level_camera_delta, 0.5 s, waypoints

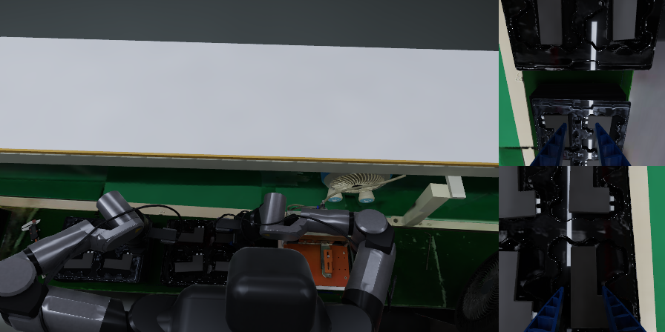R -47 1210 292, -47 88 0, 2 1 100, 39. L -320 1134 255, 0 100 0, -2 0 -100, 29. Camera 1363, 1 91 42, 100 -1 0

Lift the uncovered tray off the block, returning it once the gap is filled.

R594415500498523505499 L500500500500500500501
